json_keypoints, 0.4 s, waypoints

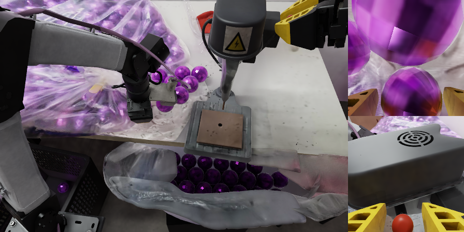R 309 -128 324, 34 87 -35, 92 -38 -4, 35. L 347 177 32, 28 13 -95, -93 -22 -30, 64. Camera -77 1 550, 60 12 -79, 12 -99 -5
{"right": {"points": [268.4, -232.6, 366.7, 283.9, -117.6, 325.4, 335.1, -138.6, 323.3]}, "left": {"points": [312.9, 162.3, 146.0, 307.5, 168.1, 19.1, 385.5, 186.7, 44.5]}}

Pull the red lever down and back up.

{"right": {"points": [268.5, -232.7, 366.7, 284.0, -117.7, 325.4, 335.2, -138.7, 323.3]}, "left": {"points": [313.1, 162.0, 145.8, 310.3, 167.6, 19.5, 383.7, 185.2, 43.5]}}
